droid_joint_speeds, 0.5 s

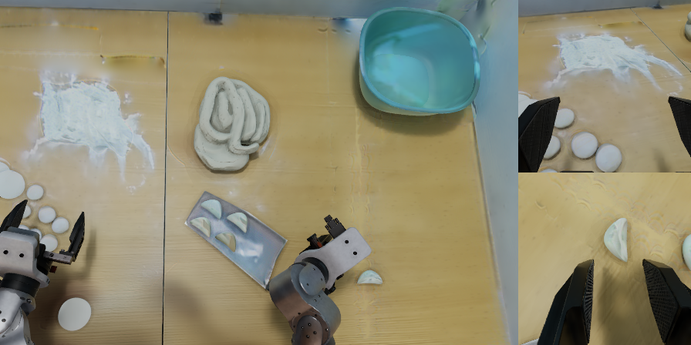R joints -7 3 -4 -34 54 46 -90, 235 -228 47, 39 -59 -71, -83 -56 1, 34. L joints 2 12 27 -24 -5 32 -38, 297 221 79, 92 -22 -32, -23 -97 1, 82. Camera 168 24 839, 24 -15 -96, -4 -99 15

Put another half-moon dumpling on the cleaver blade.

[-0.11, -0.01, -0.24, 0.44, -0.27, -0.09, 0.50, 0.67, 0.00, 0.00, 0.00, 0.00, 0.00, 0.00, 0.00, 0.00]
